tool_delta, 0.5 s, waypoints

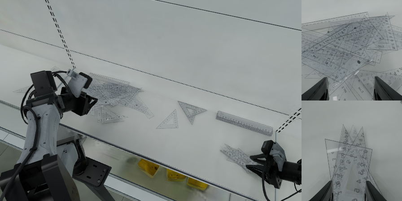R 346 699 235, -68 59 44, 57 5 82, 36. L -224 620 450, 38 65 66, 87 -1 -50, 50. Camera 725, 0 82 58, 100 0 0

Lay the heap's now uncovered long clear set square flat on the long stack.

R505505498498502498496 L500500500500500500501
